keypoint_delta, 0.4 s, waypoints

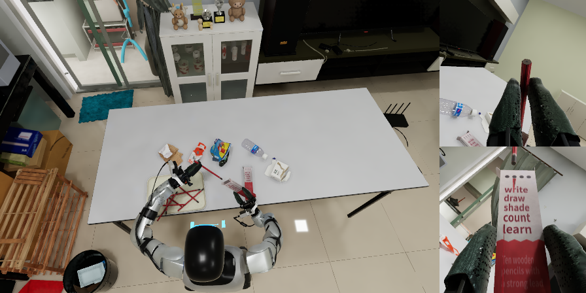R 89 1040 419, -58 -52 62, 72 -68 10, 42. L -91 856 462, 79 -26 55, 39 -47 -79, 6. Camera 1185, 0 84 54, 100 0 0

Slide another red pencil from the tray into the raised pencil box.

R500500500531472505470529496 L511499495492495510497490501
